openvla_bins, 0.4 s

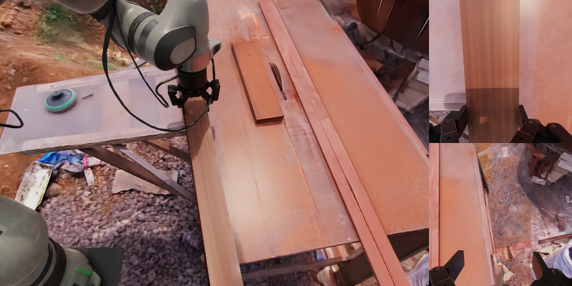R 674 -192 551, 0 13 99, 100 4 -1, 88. L -56 -99 890, 1 58 81, 99 -13 8, 67. Camera 726, 0 -58 -82

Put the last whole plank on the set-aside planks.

128 128 128 128 128 128 255 125 132 132 128 128 128 78
